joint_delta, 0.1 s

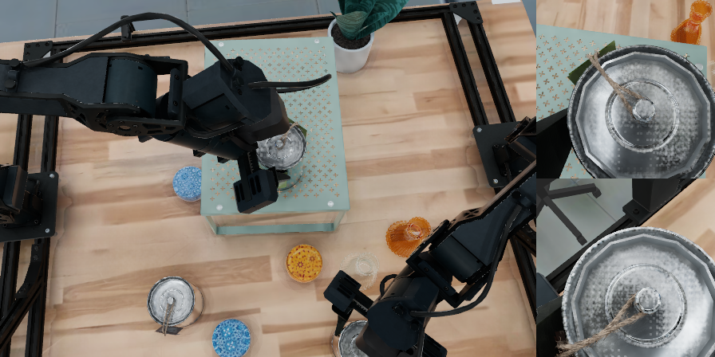R joints 39 107 62 -9 -7 -5, -292 -108 65, -44 41 -80, 68 73 0, 75. L joints -5 97 88 -41 -6 -8, -18 -4 220, 6 -62 -78, -100 -9 0, 79. Camera -263 24 775, 35 -2 -94, -10 -99 -2

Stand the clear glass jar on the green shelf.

R485454519446494489458 L496468508464497496501
